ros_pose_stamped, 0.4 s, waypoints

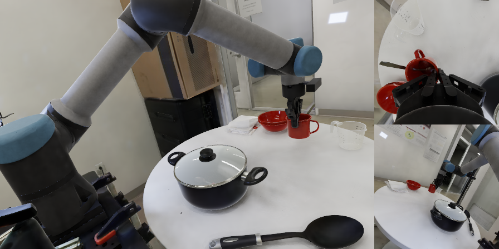R 773 -169 126, -1 0 -100, -99 -15 1, 5. Camera 62 -522 467, 51 79 -33, 77 -60 -24
pose: {position: {x: 0.7732, y: -0.1695, z: 0.1259}, orientation: {x: 0.758, y: -0.652, z: -0.006, w: 0.003}}
gripper: {position: 0.0048}

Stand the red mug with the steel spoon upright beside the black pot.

pose: {position: {x: 0.7751, y: -0.1710, z: 0.1323}, orientation: {x: 0.758, y: -0.652, z: -0.002, w: 0.002}}
gripper: {position: 0.0000}
